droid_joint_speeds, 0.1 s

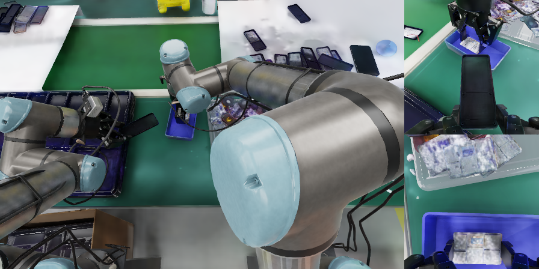R joints 113 -58 96 -128 -90 -60, 532 66 23, 0 0 -100, -99 12 0, 64. L joints 80 -92 144 -167 -115 -137, 419 249 103, 29 -49 -82, -85 -53 1, 52. Camera 69 -7 756, 46 1 -89, -1 -100 -1

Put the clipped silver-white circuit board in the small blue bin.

[0.00, -0.04, -0.03, 0.09, 0.01, -0.02, 0.11, 0.02, 0.11, -0.07, -0.29, 0.78, -1.20, 0.86]
